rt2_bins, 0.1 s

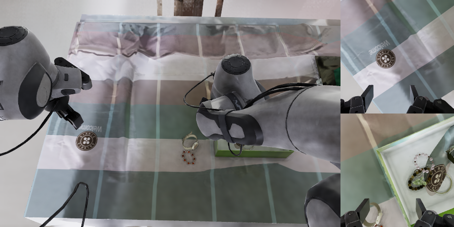R 511 -167 125, 9 -5 -99, -38 -92 1, 78. L 426 308 256, 0 0 -100, -58 -82 0, 63. Camera 69 -7 964, 48 1 -88, 3 -100 0

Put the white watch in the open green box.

0 124 138 123 127 125 121 24 128 128 128 128 128 128 76
